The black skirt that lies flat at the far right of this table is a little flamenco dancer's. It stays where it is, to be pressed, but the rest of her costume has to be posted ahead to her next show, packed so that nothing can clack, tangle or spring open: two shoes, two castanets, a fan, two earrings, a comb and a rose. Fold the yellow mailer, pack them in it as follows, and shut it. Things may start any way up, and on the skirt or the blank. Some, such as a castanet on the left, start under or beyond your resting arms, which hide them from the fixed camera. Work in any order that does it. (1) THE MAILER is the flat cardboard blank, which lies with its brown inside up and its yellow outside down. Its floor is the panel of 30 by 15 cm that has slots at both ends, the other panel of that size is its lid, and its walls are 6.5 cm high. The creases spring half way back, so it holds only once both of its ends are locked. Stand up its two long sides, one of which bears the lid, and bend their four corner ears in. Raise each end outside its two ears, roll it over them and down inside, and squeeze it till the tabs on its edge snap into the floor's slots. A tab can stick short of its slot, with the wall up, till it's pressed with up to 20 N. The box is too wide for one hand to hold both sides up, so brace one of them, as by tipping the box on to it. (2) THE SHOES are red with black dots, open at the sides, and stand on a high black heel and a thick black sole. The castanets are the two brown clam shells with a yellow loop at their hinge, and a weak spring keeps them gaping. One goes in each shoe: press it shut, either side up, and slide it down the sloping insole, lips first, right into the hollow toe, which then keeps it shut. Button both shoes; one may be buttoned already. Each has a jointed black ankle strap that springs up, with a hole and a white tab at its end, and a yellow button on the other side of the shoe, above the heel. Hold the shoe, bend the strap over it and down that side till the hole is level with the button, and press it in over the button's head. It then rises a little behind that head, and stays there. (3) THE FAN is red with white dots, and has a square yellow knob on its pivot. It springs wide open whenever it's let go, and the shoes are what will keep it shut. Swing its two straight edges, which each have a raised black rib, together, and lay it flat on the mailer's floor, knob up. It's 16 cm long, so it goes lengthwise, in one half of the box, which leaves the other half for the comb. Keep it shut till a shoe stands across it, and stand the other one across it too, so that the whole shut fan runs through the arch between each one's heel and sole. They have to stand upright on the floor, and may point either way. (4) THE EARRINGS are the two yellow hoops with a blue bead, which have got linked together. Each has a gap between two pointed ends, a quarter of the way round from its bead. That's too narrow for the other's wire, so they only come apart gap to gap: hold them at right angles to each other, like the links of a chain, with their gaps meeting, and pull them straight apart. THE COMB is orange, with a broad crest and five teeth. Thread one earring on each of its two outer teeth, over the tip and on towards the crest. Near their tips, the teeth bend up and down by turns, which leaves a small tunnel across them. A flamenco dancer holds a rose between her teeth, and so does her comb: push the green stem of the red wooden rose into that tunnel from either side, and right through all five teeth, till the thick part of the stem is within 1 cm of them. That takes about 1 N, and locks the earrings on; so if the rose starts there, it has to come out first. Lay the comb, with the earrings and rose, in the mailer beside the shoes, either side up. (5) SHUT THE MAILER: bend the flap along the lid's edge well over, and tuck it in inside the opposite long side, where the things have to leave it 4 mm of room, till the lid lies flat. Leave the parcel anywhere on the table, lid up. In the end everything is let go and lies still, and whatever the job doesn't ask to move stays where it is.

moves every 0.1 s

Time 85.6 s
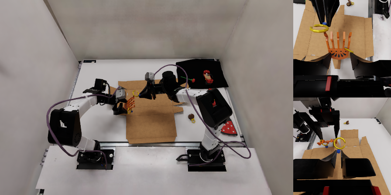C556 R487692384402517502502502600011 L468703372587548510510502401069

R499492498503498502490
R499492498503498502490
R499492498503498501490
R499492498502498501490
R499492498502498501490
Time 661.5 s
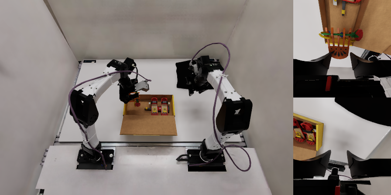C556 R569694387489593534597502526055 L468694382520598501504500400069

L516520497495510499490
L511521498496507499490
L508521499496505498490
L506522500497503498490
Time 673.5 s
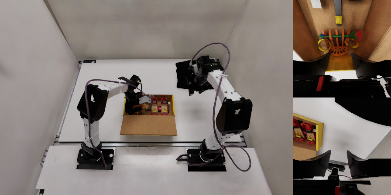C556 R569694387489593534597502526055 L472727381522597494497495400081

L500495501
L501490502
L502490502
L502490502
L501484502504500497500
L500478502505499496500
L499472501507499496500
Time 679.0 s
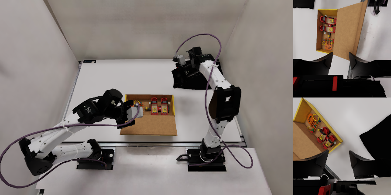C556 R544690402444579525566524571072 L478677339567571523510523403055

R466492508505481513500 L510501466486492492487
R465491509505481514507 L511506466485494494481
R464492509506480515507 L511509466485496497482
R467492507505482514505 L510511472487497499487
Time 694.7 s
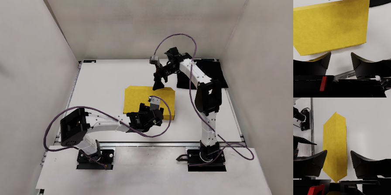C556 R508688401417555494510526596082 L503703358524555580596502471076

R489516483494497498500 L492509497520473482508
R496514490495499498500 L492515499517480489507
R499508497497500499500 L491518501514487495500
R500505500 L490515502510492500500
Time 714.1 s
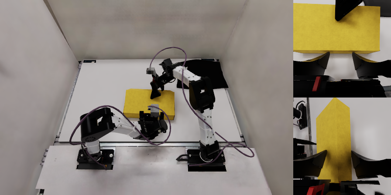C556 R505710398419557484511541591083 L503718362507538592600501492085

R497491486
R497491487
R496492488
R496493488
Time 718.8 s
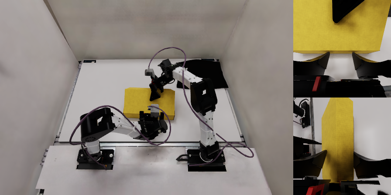C556 R503707392420558483508539592084 L503718362507538592600501492085

R500507491495499499500
R500507491495499499500
R500506491495499499500
R500507491495499499500
R500506491495499499500
R500507491495499499500
R501508489495499498500
R501509486494498498500
R501510484494498498500
R501511482493498498500
R501510482493498498500
R500509484493498498500
R500509484493498498500
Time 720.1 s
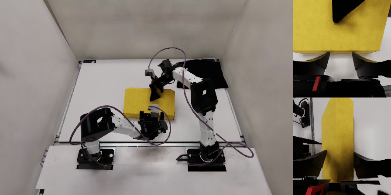C556 R503707392420558483508539592084 L503718362507538592600502492085

R500509484493498498500
R501510483492498498500
R501510483493498498500
R501510483492498498500
R501510483492498498500
R500509484493498498500
R501510483492498498500
R501510483492498498500
R501510483492498498500
R501510483492498498500
R501511483492498498500
R501510483492498498500
R501506489494499499500
R501502495497499500500
R501499502499500500500
R502495508501501501500
R502492512504502502500
R501490516507502502500
R501488520511503503500
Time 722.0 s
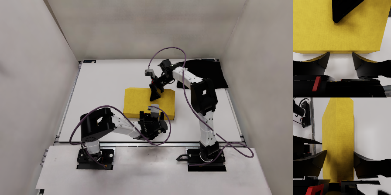C556 R503706392421558482508539592084 L503718362507538592600502492085

R501485522515503503500
R502483525518504503500
R502482527520504503500
R501484527518504503500
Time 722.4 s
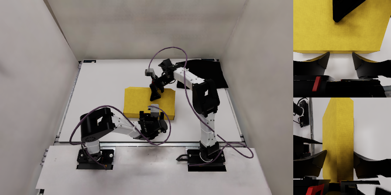C556 R504705391420559485508535593084 L503718362507538592600501492085

R501487527515504503500
R501489527513504503500
R501489527512504503500
R501489526512504503500
R501489526512504503500
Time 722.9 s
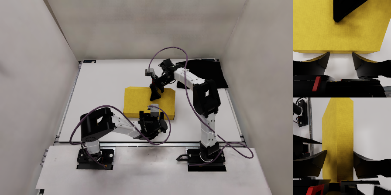C556 R504704392420559487508532594084 L503718362507538592600501492085

R501489526512504503500
R501489526512504503500
R501489526512504503500
R501489525512503503500
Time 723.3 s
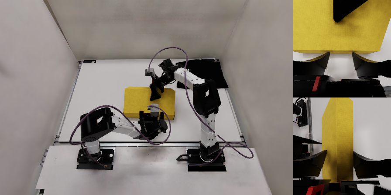C556 R504705392420559488509532594084 L503718362507538592600501492085

R500489525512503503500
R500489525512503503500
R500489525512503503500
R501489525512503503500
R500489525512503503500
R500489525512503503500
R500489524511502503500
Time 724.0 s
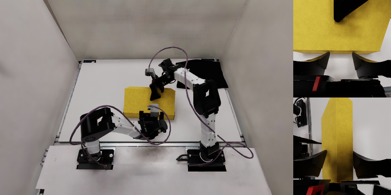C556 R504704392421560488510531595084 L503718363506538592600501493085

R500489524511502503500 L501501498
R500489523511502503500
R500490523511502503500
R500489523511502503500
R500489523511502503500
R500489523511502503500
R500489523511502503500
R500490523511502503500
R498490522511502503500
R498490520510502503500
R499490518508501503500
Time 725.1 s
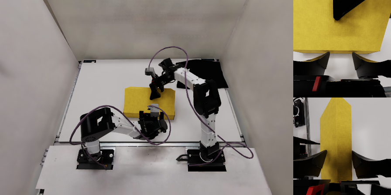C556 R503704394420560491510528596084 L503718363506538592600501493085

R500491516507501503500
R500492514506501503500
R500492514506501503500
R500492514506501503500
R500492514506501503500
R500492514506501503500
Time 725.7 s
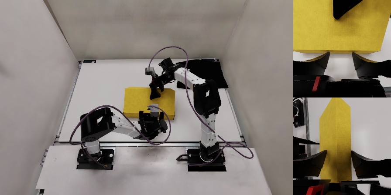C556 R503704395420560492510527596084 L503718362506538592600502493085

R500492513506501503500
R499493510505501502500
R498494507504500501500
R498496503
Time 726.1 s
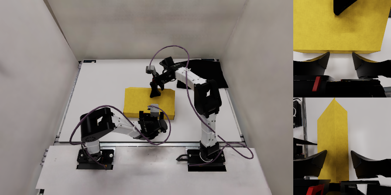C556 R504703398419558495511523597084 L503718362506538592600502493085

R498497501
R499498500
R499499499
R499499499
R499503498499499499500
R499507496497499499500
R499508492496499498500
R499510487496498498500
R499513483494498497500
R499516479493498497500
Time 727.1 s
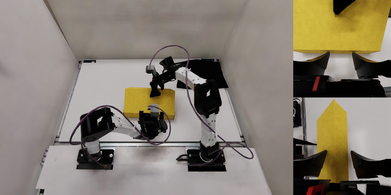C556 R504703398419559495511523597084 L503718362506538592600502493085

R500516481494498497500
R499515479494498497500
R497513480494497497500
R497512480495497497500
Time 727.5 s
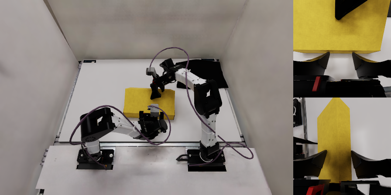C556 R504705395420559494511525596084 L503718362506538592600502493085

R497511481495497498500
R496512479494497497500
R496514477493496497500
R496516474492496496500
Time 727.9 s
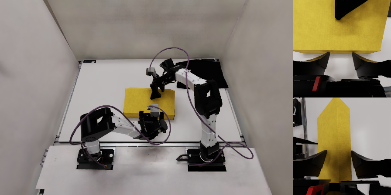C556 R504705395420559494511525596084 L503718362506538592600502493085

R497516475492496496500
R497516475492496497500
R497516476492497496500
R497516476492497496500
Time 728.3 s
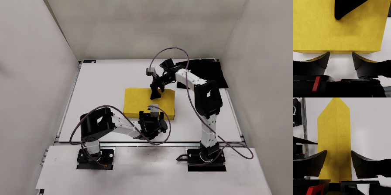C556 R504705395420559494511524596084 L503718362506538592600502493085

R497516476492497496500
R497517476492497496500
R497517476491497496500
R497517476491497496500
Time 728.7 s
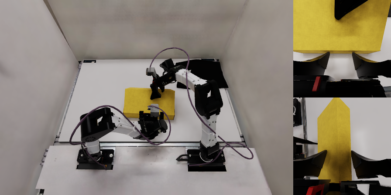C556 R504704395419559494511524597084 L503718362506538592600502493085

R497517476491497496500
R497517476491497496500
R497517476491497496500
R497517476491497496500
R497517476491497496500
R498517477491497496500
R499516480492497496500
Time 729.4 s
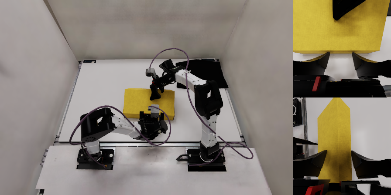C556 R504705394420559494510524597084 L503718362507539592600502492085

R499515483493497497500 L500499503
R499515483493497497500 L500499503
R499515483493497497500 L500499502
R499515483493497497500 L500499502
R499515483493497497500 L500499502
R499515483493497496500 L500499502
R499515483493497497500 L500499502
R499515483493497497500 L500499502
R499514483493497497500 L500499502
R499515483493497497500 L500499502
R500500500500500500500 L500499502
L500499502
L500499502
R500501498 L500499502
R500501498 L500496502
R500501498 L500494501501499498500
R500501498 L500492501501500497500
R500501498 L500489501501500496500
R500501498 L500489505501499496500
R500501498 L500489508502497496500
R500501498 L500489512502496496500
R500501498 L501489515502496496500
R500501498 L501489517502495496500
R501502498 L501489518502495496500
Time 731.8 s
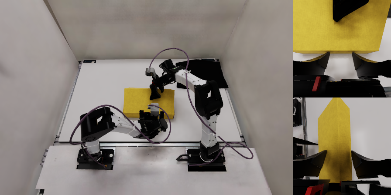C556 R503704395419559495510523597085 L503718363506539592600501493086

R501502497 L501490516502495496500
R502503497 L500491516503495497500
R502503497 L500493515503495498500
R502503497 L500493516503495498500
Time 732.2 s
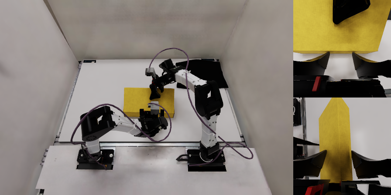C556 R503704395419559496510521597085 L504717365505539592600500494086

R502504496497500499500 L500493515503495497500
R502505495496500499500 L499492513503495497500
R502505494495500499500 L498492512503495497500
R502505494495500499500 L498492512503495498500
R502505494495500499500 L498492512503495498500
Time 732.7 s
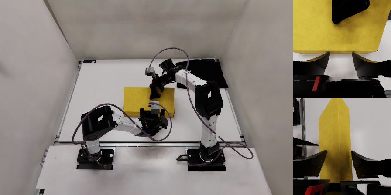C556 R503703395419559496510520598085 L504717366505540592600500495086

R502505494495500499500 L498492512503495498500
R502505494495500499500 L498492512503495497500
R502505494495500499500 L498492512503495497500
R502505494495500499500 L498492512503495497500
R502505494495500499500 L498492512503495497500
R502505494495500499500 L498492512503495497500
R502505494495500499500 L498492512503495497500
R502505494495500499500 L498493512503495497500
R502505494495500499500 L498492512503495497500
R502505494495500499500 L498492512503495497500
R502505494495500499500 L498492516503494497500
R502505494495500499500 L498492520504493497500
R502505494495500499500 L498492523504492497500
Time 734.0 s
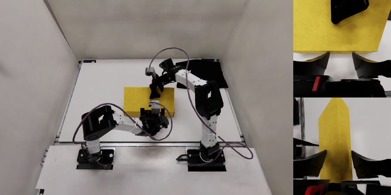C556 R503703396419559497510518598085 L504717367504540592600500495086

R503506492494500499500 L497492524504492497500
R503507490492500499500 L496492523504492497500
R503508488491500499500 L495492524504491497500
R503509486490500499500 L494492524504491497500
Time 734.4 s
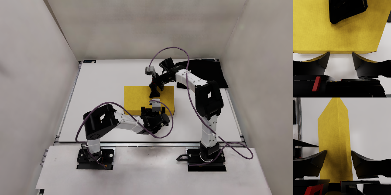C556 R503702398419559500510514599085 L505717369503540592600499497086

R503509484489500499500 L493492524504491497500
R503510482487500499500 L492492521505491497500
R504510480486500499500 L492492518505492498500
R504510479485500499500 L491493516505493498500
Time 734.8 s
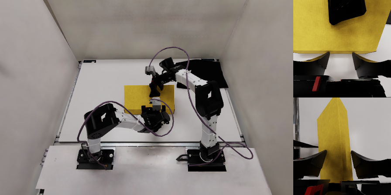C556 R503702399419559502510511599085 L506717371502540591600498498086

R504510479485500499500 L491493516505493498500
R504510479485500499500 L491493516505493498500
R504510479485500498500 L491493516505492498500
R504510479485500499500 L491493516505492498500
R504510479485500499500 L491493516505493498500
R504510479485500499500 L491493516505493498500
R504510479485500499500 L491493516505493498500
R504510479485500499500 L491493516505492498500
R504511479485500498500 L491493516505492498500
R504510479485500499500 L491493516505493498500
R504510479485500499500 L491493516505493498500
R504510479485500498500 L491493516505493498500
R504510479483499498500 L491493516505492498500
R504509480481498498500 L491493516505492498500
R504509481479497497500 L491493516505493498500
R503511482478496498500 L491493514504493499500
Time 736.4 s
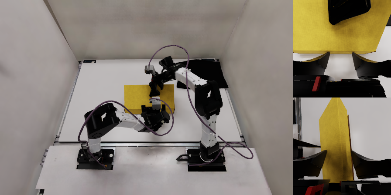C556 R503701399420560498509514599085 L506717372502540592600497499086

R503513483477496498500 L491493512504494499500
R504511483478496499500 L491494511504494500500
R504509483478496500500 L491494510504494500500
R504507484478496500500 L491494510504494500500
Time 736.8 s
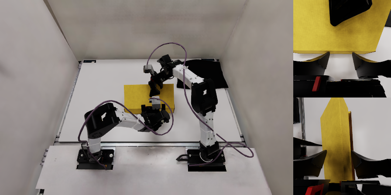C556 R503702399423563491506522597084 L506717373501540592600497500086

R504505485478496501500 L491494510504494500500
R504504486479496501500 L491494510504494500500
R504503486482498502500 L492494509504495500500
R504502486484499503500 L492494508504495500500
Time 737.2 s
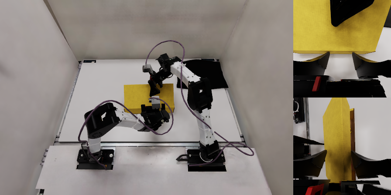C556 R503703399424563483503530595084 L506717373501540592600496501086

R504502487486500503500 L492495508504495500500
R504502487486500503500 L492495508504495500500
R504503488486501503500 L492495508504495500500
R504504489486501503500 L492495508504495500500
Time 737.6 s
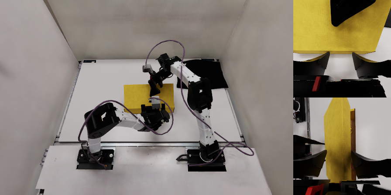C556 R503702398424563482503530595084 L506717373501540592600496501086

R504504489487501503500 L492495508504495500500
R503504489487501503500 L493495508503495500500
R503504489486501503500 L493495508503495500500
R503504489486501503500 L493495508503495500500
R504504489487501503500 L493495508503495500500
R504505489486501503500 L493495507503495500500
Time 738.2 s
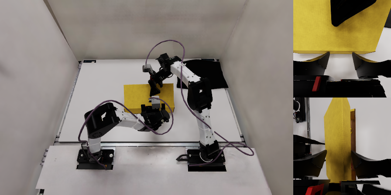C556 R503702398424563482502530595084 L506717373501539592600496501086

R504505489486501503500 L493495507503495501500
R504505489486501503500 L493495507503496501500
R503505489486502502500 L493495506503496501500
R503506488486502502500 L492496506503496501500
R503506488486502502500 L492496506503496501500
R504506488486502502500 L492495506503496501500
R504506488486502502500 L492496506503496501500
R504506488486502502500 L492496506503496501500
R504506488486502502500 L492495506503496501500
R503506488486502502500 L492495506503496501500
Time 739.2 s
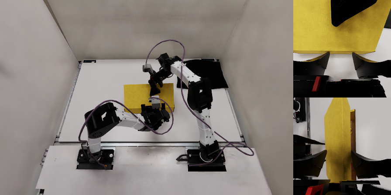C556 R503702398424563482502530596084 L506716373500539592600496501086

R503509489485502502500 L492495506503496501500
R503514491486502501500 L492496506503496501500
R503518492486502499500 L493496506503496501500
R503520492486501498500 L493496505503496501500
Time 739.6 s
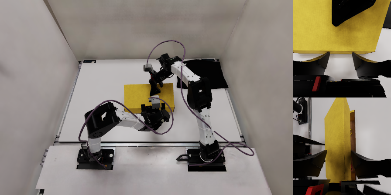C556 R502703399422559481501533595084 L506716374500539592600496501086

R503521491486501497500 L493496505503496501500
R503520489486501497500 L493496505503496501500
R503516487487501497500 L493496505503496501500
R503514487487501497500 L493496505503496501500
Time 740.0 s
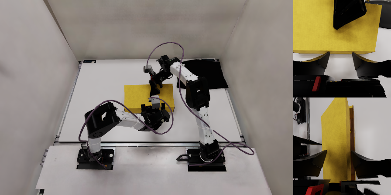C556 R503708401422559479502535594084 L506716374500539592600496502086

R503514487487501497500 L493496505503496501500
R503514488488501497500 L493496505503496501500
R502509490490501498500 L493496505503497501500
R501502492493501499500 L494496504502497501500
